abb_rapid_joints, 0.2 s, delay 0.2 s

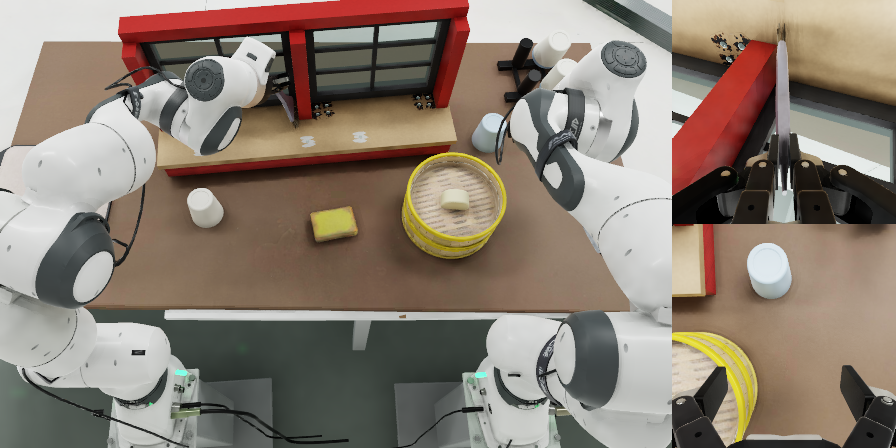R joints -14 -28 7 -143 8 130 -14, 462 -439 205, 27 2 -96, 7 -100 0, 88. L joints -3 0 -25 -129 12 168 -48, 606 128 190, 59 -22 -78, -9 94 -33, 11. Camera -175 -22 1135, 42 1 -91, 0 -100 -1
T_ROB_R: MoveAbsJ [-13.7,-27.6,7.2,-143.1,8.2,130.1,-13.8], vmax, fine, tool0;
T_ROB_R: g_MoveTo 87.6;
T_ROB_L: MoveAbsJ [-3.5,-0.1,-24.8,-129.4,12.4,168.4,-47.8], vmax, fine, tool0;
T_ROB_L: g_MoveTo 10.5;

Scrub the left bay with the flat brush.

T_ROB_L: MoveAbsJ [-3.0,-5.6,-21.5,-137.5,-6.6,170.0,-26.9], vmax, fine, tool0;
T_ROB_L: g_MoveTo 0.0;
